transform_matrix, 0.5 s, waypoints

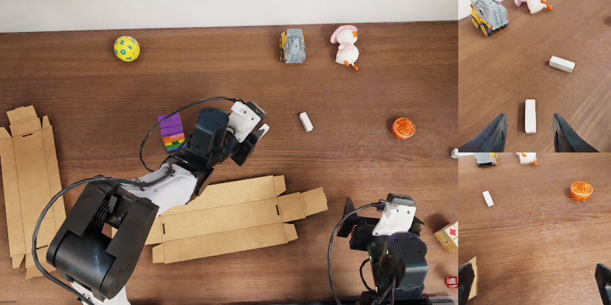R 212 -267 116, 88 -11 -47, -15 -99 -4, 100. L 406 -39 96, 59 -64 -49, -73 -68 0, 39. Camera 33 30 896, 37 -1 -93, -3 -100 0
right matrix: 0.460 -0.150 0.875 0.212 -0.108 -0.988 -0.112 -0.267 0.881 -0.043 -0.471 0.116; gripper: 0.100
left matrix: 0.335 -0.733 0.592 0.406 -0.361 -0.680 -0.638 -0.039 0.871 0.000 -0.492 0.096; gripper: 0.039

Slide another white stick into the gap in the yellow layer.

right matrix: 0.459 -0.150 0.876 0.212 -0.109 -0.988 -0.112 -0.267 0.882 -0.044 -0.470 0.117
left matrix: 0.381 -0.711 0.591 0.408 -0.381 -0.703 -0.601 -0.033 0.843 0.004 -0.538 0.057; gripper: 0.040
